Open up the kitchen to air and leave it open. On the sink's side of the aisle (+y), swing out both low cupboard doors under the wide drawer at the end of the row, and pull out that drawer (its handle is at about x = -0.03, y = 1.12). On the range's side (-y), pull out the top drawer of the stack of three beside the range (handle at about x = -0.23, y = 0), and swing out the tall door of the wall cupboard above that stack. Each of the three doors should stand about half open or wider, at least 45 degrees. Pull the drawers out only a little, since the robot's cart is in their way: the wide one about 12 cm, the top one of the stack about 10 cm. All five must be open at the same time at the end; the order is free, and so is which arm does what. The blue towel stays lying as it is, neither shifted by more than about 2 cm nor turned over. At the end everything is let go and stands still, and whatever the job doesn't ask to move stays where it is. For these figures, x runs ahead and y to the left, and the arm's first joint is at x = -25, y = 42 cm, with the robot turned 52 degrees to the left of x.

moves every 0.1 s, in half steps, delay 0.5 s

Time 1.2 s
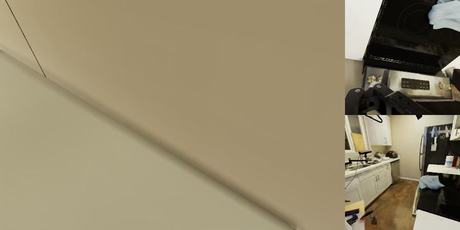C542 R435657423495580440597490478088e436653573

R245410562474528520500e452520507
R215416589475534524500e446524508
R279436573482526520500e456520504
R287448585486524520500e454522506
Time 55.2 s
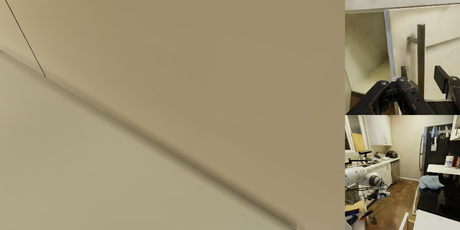C542 R598856555520506598597510480044e524752513

R414450581504492528500
R422450589504490528500
R429450592502490528500
R434452589500490529500
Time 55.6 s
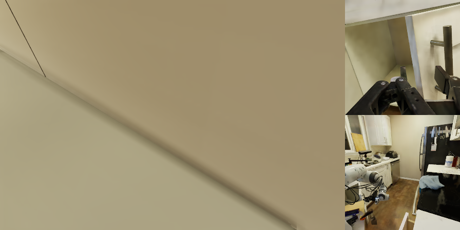C542 R588853561519501598596522481045e526745513

R440452589500490527500
R444454588498490527500
R451452591498490527500
R456450594498490527500
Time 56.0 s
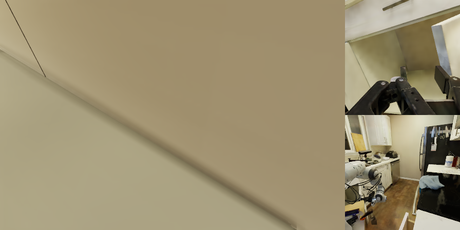C542 R581847572517496598593534485045e528738514

R459452589497488525500
R469444597496488526500
R477438606496488530500
R481438607496490530500
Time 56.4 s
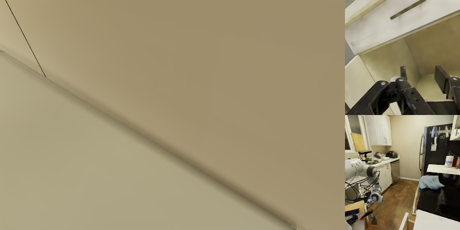C542 R578841584515492599589545490045e530732518

R480440603498490529500
R476452592496490526500
R476458585498492527500
R478460585498494529500
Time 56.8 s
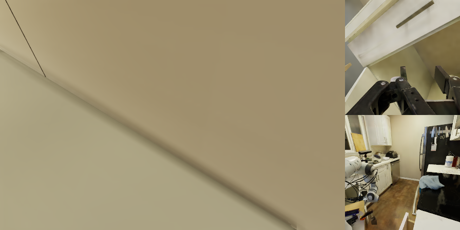C542 R579833597514489598583556495045e532727523

R479464581498496529500
R481466580498496529500
R482468582499496531500
R487476581503496538500
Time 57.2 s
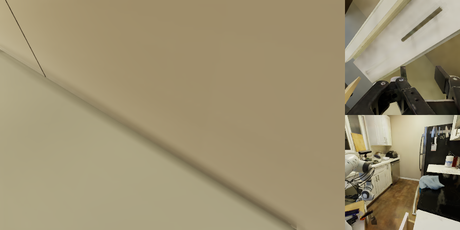C542 R582824611513485598575566500045e533722528

R492482582506496544500
R497496570507498548500
R501510559509498549500
R504526544511500547500
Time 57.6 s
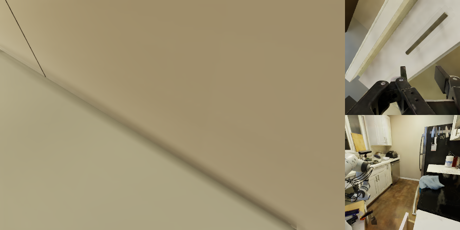C542 R585817622517481597565576504045e534721531

R505536532510500543500
R504540526506500536500
R501540522505498530500
R497536521501498524500
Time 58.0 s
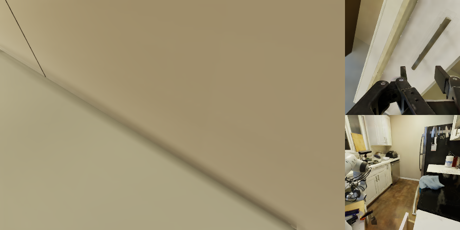C542 R590813631523477594547588510045e534721534

R494532520501496520500
R494530518500496518500
R492528518500496516500
R492528518500496516500
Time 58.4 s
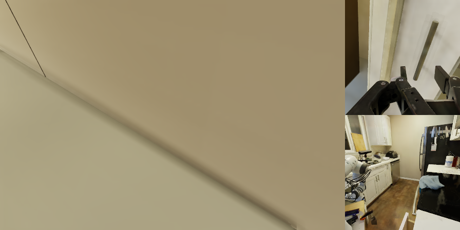C542 R595815633531474591530594517045e534725535

R486526520496496511500
R480524519494496508500
R476522520493494504500
R473520518492494502500
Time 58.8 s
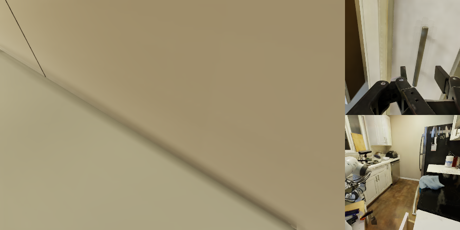C542 R598816633534473590521595521045e535728535

R473520518490494502500
R471520519490494502500
R471516519492494502500
R473508514494494499500
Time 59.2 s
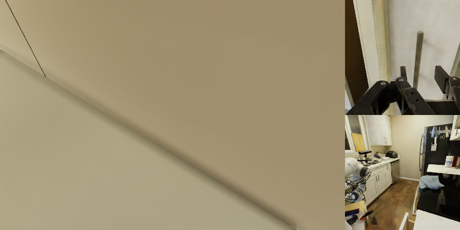C542 R599817633536472589517596523045e535730535

R477504509496494499500
R485500505
R492498500
R498496498
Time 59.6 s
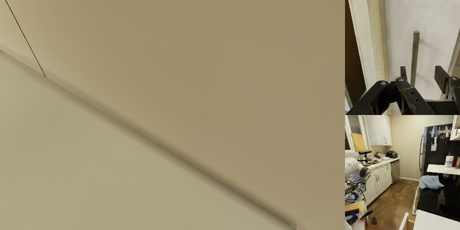C542 R599819634536474590516596521045e535730535

R500496498
R500496498
R500496498
R500496498
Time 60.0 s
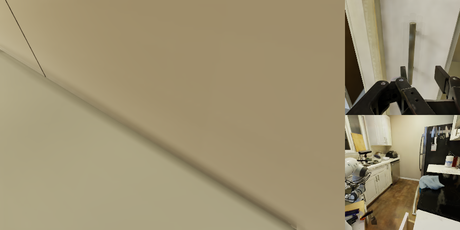C542 R596820636534475591515597521045e535730536

hold
hold
hold
hold
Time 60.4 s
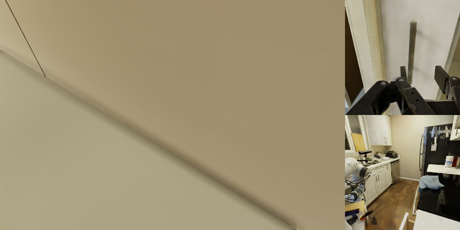C542 R596820636534475591516597520045e535730536

hold
hold
hold
hold
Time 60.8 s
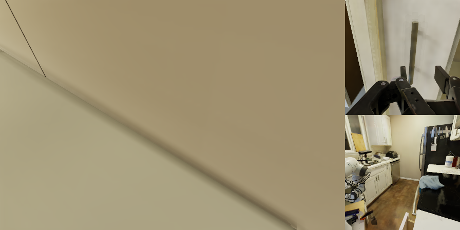C542 R596819635534476591516597520045e535729536

R504494538505500497500e499522506
R518478609513498493500e498566519
R545456664523502491500e494606530
R563454662524508490500e491622531
R562476603521512493500e490608521
R555504535514514497500
R545522490510514498500
R540520477506512499500
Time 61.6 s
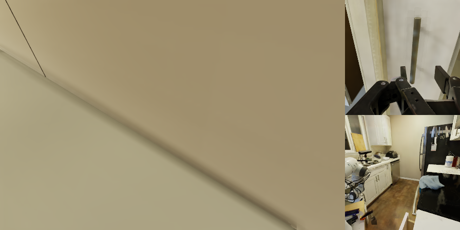C542 R596816646530473592517596522045e535731538

R534512478506510499500
R531504483506510499500
R524504488506508499500
R515504493504506499500
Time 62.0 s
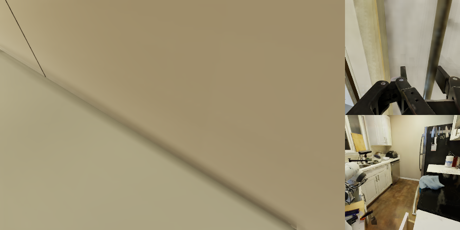C542 R599811661530467589519594528045e535739542

R506506499
hold
R497500503
R497496503
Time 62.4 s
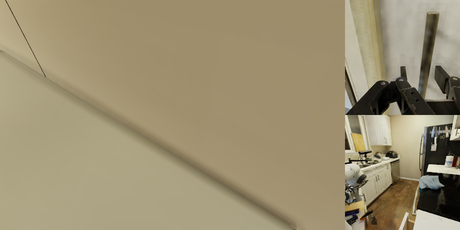C542 R603812659533465588521593529045e534743541

R498496502
hold
hold
hold
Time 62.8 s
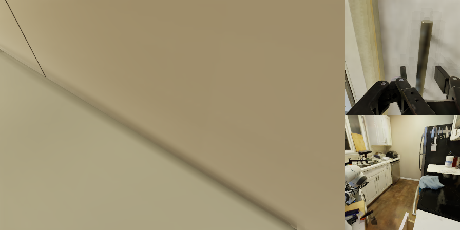C542 R604813659535464587521593530045e533745540

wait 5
R496500501
R494500501
R494502501
R494502501
R494502501
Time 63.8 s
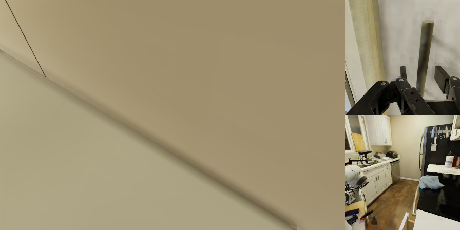C542 R604813659535464587522593530045e533745540

R496502499
R498500498500498502460
R500500498500500500460
R500498500500500500460
R500498500500500502468
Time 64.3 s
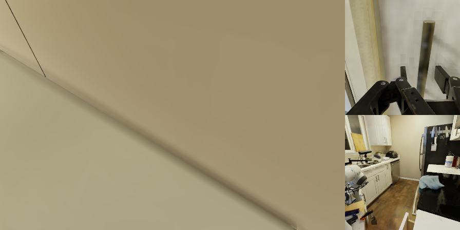C542 R604813659534464587522593530045e533745540

R500498500500500502478
R502500500500500502487
R502500500500500502487
R502500500500500502487
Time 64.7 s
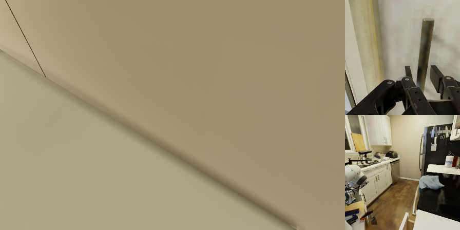C542 R603813659534465587521593529022e534744540

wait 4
R491500488
R482500473
R464500451
R449500428e500460453
R439500413e498456447
R431498403
R430498399
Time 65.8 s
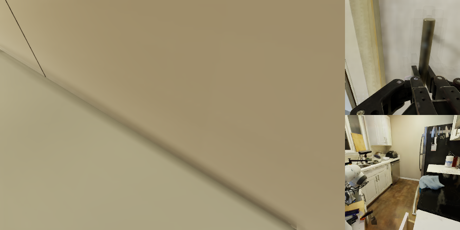C542 R603813659534465587521593529013e534743539

R437498410
R445498420
R452498431
R461498443e492484465
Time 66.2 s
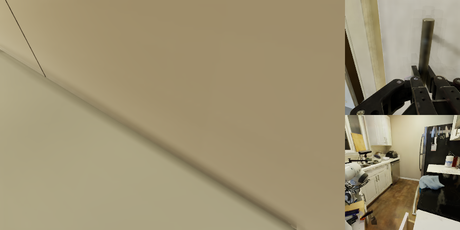C542 R597813651533466588519594529013e534739535

R467498452e494488473
R476498465501502496490
R484498475501502496490
R490498484503502493490
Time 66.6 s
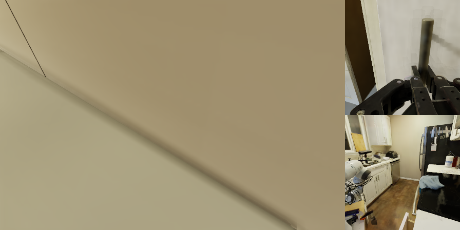C542 R590813640534466588519594529013e533734529

R493498487503504493490
R492500483505502493521
R488504476506500490521
R486508466508498488540
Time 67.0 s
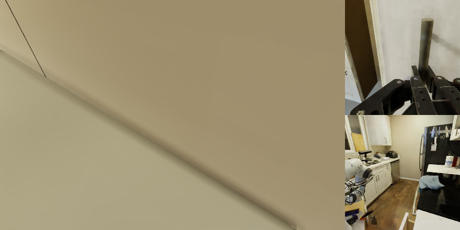C542 R586813635533466588518594529013e533731526

R485510462509496486540
R489504470511496485533
R491500479513496487523
R492500492514496489514
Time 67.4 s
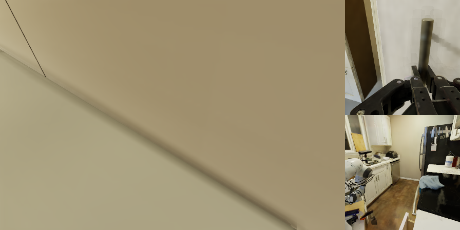C542 R586813634533466588518594529015e532731526

R493502495514496489506e499544506
R493506495516496488500e498548509
R490510494514496489500
R489512498514496489500
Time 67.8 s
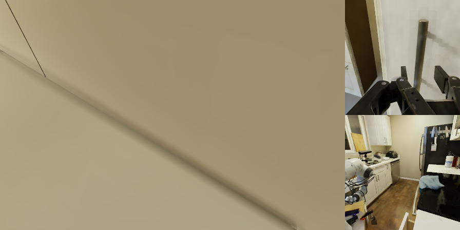C542 R584815628530466589520594529049e532731524

R489510507512496491500
R492506510511498493500
R493504514511498493500
R493502514511498493500
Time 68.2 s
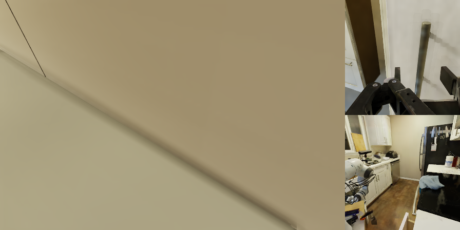C542 R584815625528463589523592532060e532732524

R493502514509498494500
R494506512507498494500
R496506509505500497500
R499502506
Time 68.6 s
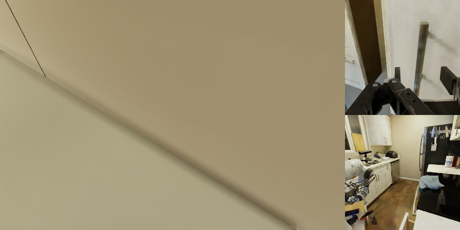C542 R583816624527462588523592533060e532734525

hold
hold
R502496498
R501496496
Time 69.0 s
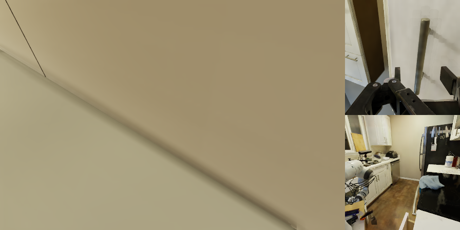C542 R582816625524459588525590536060e532737525

R499496496
R499496496
R499496496
R497498497
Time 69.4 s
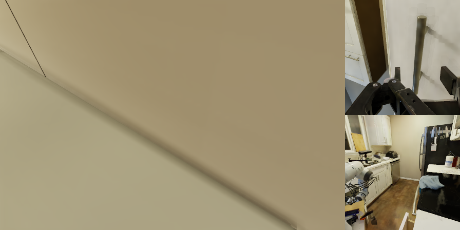C542 R582817626524457587525589537060e532739526

R496498499
R496498501
R496498501
R496498501
hold
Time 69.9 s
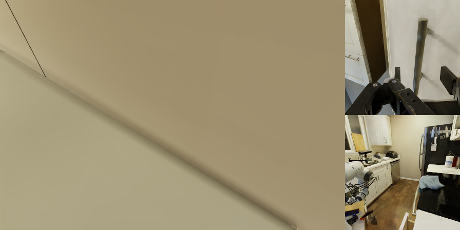C542 R583816626525457587526589537060e532739525

hold
hold
hold
hold
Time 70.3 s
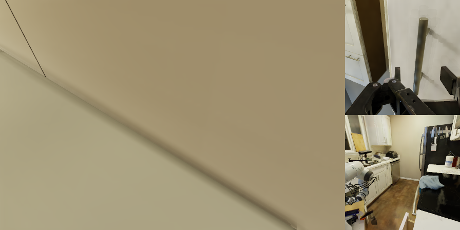C542 R582816626525457587526589537060e532739525

hold
hold
hold
hold
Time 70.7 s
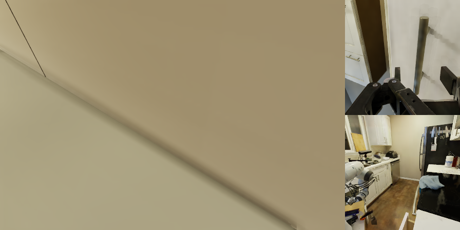C542 R582816625525457587526589537060e532738525

hold
hold
hold
hold
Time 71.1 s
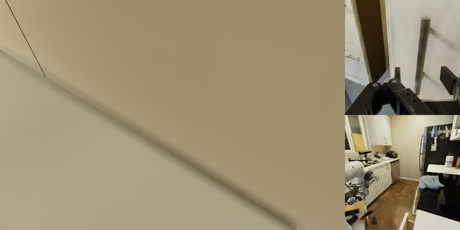C542 R582816625525457587526589537060e532738525

hold
hold
hold
hold
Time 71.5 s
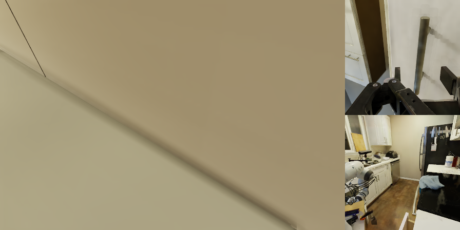C542 R582816626525457587526590536060e532738525

hold
hold
hold
hold
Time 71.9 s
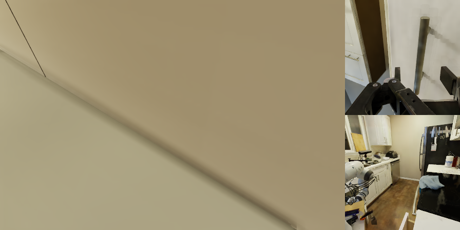C542 R582816626525457587526590536060e532738525

hold
hold
hold
hold
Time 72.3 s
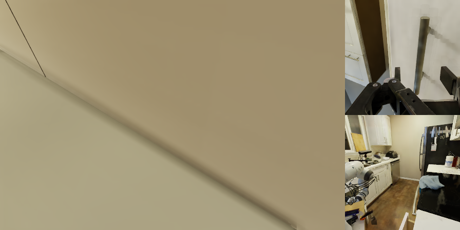C542 R582816626525457587526590536060e532738525

done
